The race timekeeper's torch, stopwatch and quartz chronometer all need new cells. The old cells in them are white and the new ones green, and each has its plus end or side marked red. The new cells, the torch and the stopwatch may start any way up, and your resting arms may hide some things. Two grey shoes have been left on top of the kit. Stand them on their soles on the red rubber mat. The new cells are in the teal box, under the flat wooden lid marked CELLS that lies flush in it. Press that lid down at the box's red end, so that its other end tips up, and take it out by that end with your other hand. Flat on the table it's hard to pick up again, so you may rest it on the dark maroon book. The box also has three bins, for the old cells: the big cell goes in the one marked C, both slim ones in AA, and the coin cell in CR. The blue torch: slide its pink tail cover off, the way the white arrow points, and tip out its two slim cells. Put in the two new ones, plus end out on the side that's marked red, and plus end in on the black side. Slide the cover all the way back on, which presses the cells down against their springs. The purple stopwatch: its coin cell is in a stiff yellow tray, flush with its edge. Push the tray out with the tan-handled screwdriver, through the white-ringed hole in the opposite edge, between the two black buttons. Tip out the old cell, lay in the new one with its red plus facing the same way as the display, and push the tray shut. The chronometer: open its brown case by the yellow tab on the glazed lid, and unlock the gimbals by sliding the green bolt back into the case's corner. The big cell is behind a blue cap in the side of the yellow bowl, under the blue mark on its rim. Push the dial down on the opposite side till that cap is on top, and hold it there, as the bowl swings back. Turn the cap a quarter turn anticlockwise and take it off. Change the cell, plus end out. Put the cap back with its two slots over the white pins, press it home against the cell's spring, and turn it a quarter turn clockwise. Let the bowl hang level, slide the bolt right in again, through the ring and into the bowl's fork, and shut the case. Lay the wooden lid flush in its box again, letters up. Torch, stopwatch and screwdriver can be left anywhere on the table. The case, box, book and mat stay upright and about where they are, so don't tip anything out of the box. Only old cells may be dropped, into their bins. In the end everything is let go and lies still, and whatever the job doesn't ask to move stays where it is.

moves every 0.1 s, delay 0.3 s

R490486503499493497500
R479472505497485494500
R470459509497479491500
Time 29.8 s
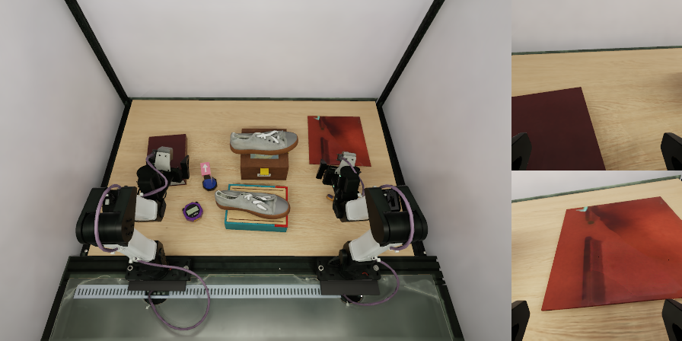C560 R574719388506538592599508490093 L430710390515524596599494486093

R465448515498475489500
R462459512495473487500
R461475507491472486500
R461482503490472486500
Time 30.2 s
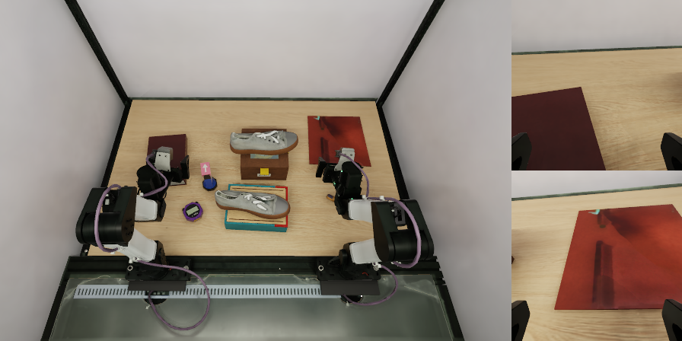C560 R569708390496538592600503503093 L430710390515524596599494486093

R461480504492472486500
R460476505494472487500
R460476505495471487500
R461480505494471487500
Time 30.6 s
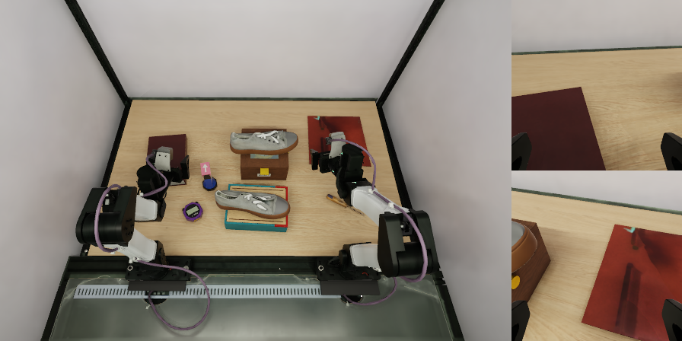C560 R559701392479547586596492528093 L430710390515524596599494486093

R462484504493471487500
R462485503493471487500
R461485502494471487500
R461486501494471488500
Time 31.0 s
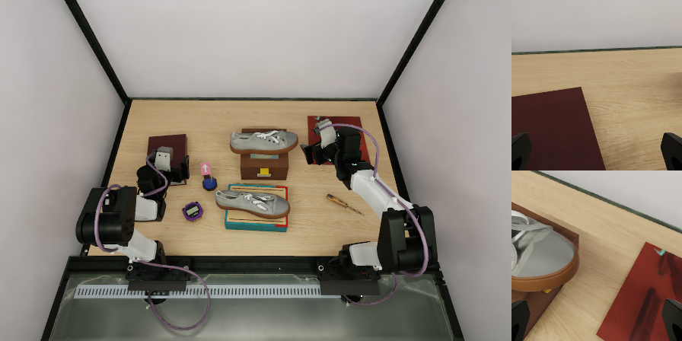C560 R549694395464554576584484551093 L430710390515524596599494486093

R462487500494471488500
R463488499494471488500
R464489498494471488500
R464490497494471488500
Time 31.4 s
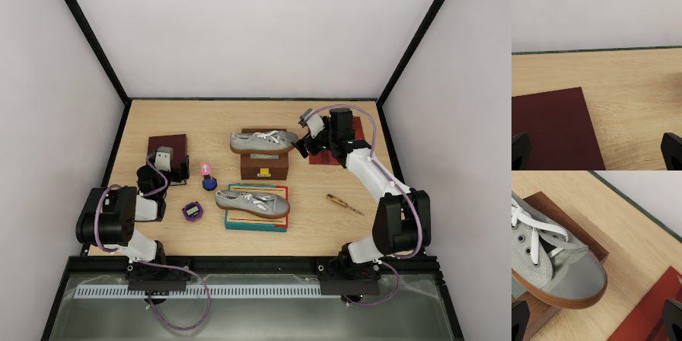C560 R538690398453562562567479572093 L430710390515524596599494486093

R465492496493471488500
R465495495493471488500
R466497494493471489500
R469501492492472489500
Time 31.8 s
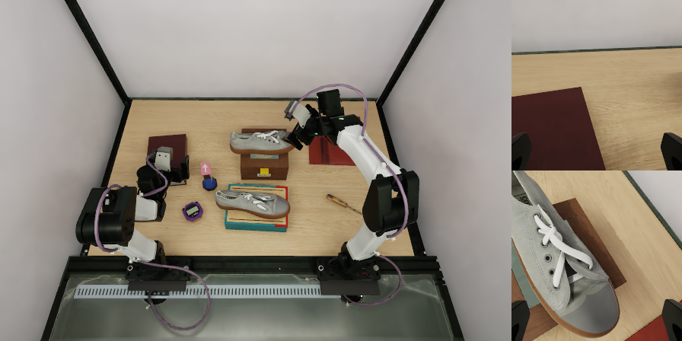C560 R528686402447571547544476587093 L430710390515524596599494486093

R473504490492474490500
R478505488493478492500
R483506486493482493500
R486504486494485495500
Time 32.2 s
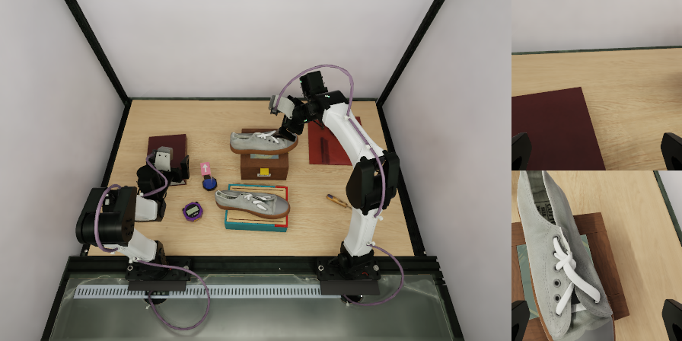C560 R518685405446578531519476595093 L430710390515524596599494486093

R488501488495487496500
R489501490495488497500
R490501490496489498500
R490502491496490498500
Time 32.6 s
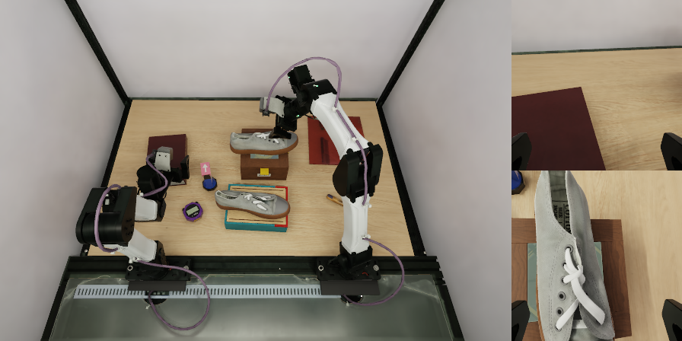C560 R514688404448583520504479598093 L430710390515524596599494486093

R490502489495491498500
R491499491496493499500
R494499490497494500500
R497499488497496500500
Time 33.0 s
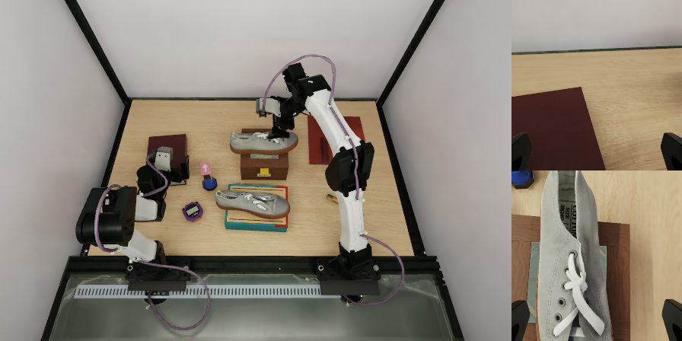C560 R512689405449585515496481598093 L430710390515524596599494486093

R498497490498497500500
R498497491498497501500
R498497491498497501500
R497496492498497501500
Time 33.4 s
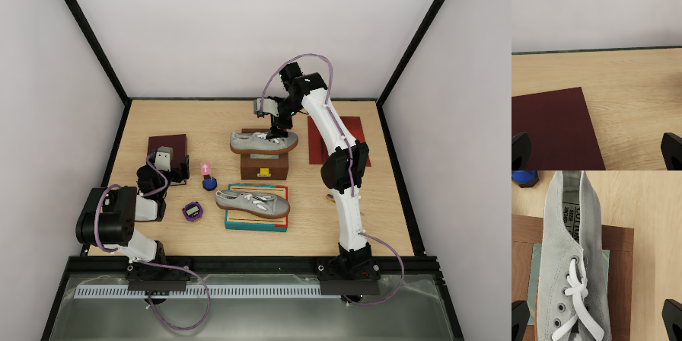C560 R511689405449585513493481598093 L430710390515524596599494486093

R497496494
R497496496
R498497499
hold
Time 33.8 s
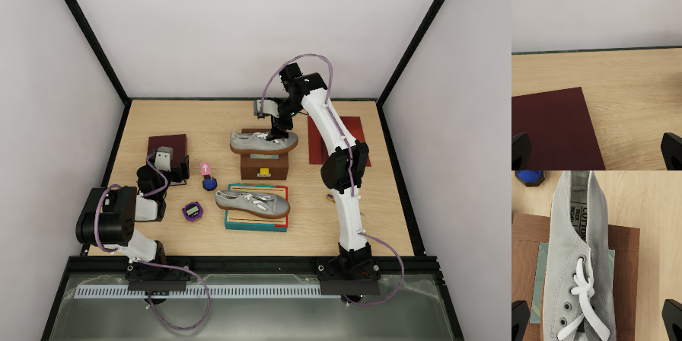C560 R511689402450586510491484598093 L430710390515524596599494486093

R500499502
R500499502
R500499502
R500501502
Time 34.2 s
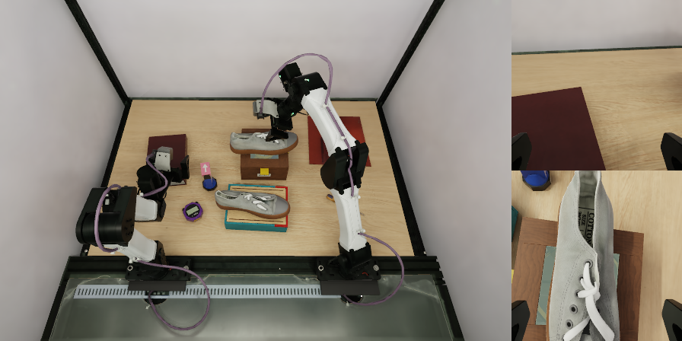C560 R510689402449585509490484598093 L430710390515524596599494486093

R501503501
R500503501
R501503501
R501502501
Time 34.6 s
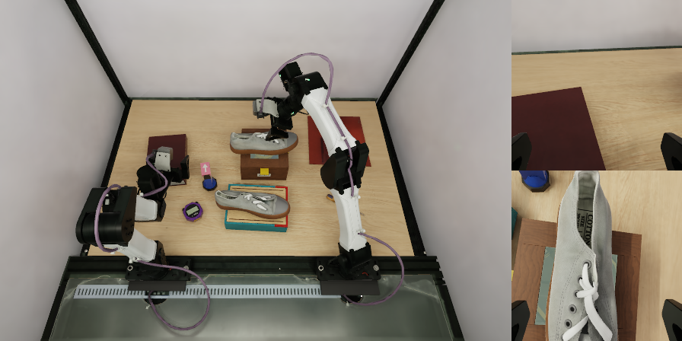C560 R510688402448585509490483598093 L430710390515524596599494486093

R501502501
R500503501
R500502501
R500502501
R501502501
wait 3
R495514498497501498500
R491528496493501495500
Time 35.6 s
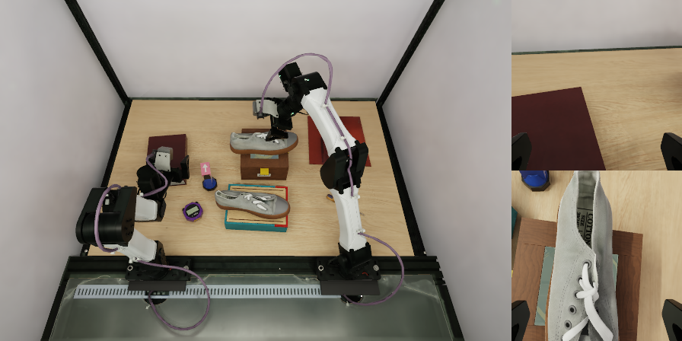C560 R510689402448585509490484598093 L430710390515524596599494486093

R487537497492501495500
R484541497494501495500
R484538499496501496500
R485534501499502497500
R490518505502502498500
R495511505502502498500
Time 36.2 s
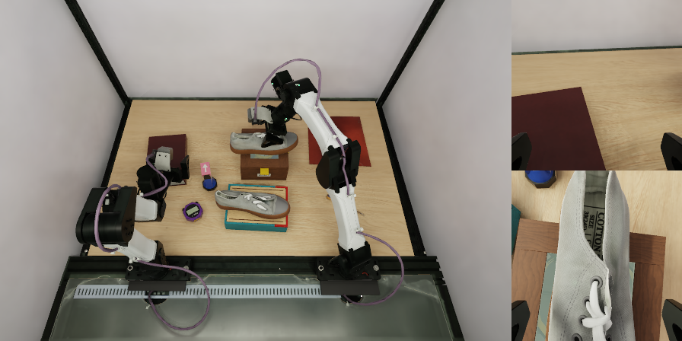C560 R506701400452588500488494599093 L430710390515524596599494486093

R499503505502502498500
R501502504502502498500
R501502503501502498460
R501502503501502498460
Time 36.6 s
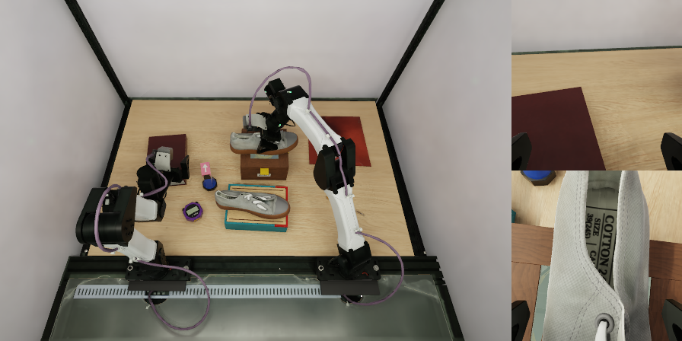C560 R503705400452587501489493599093 L430710390515524596599494486093

R501502501500501498460
R501502502501501498460
R501502502501501498460
R501502502500501499460
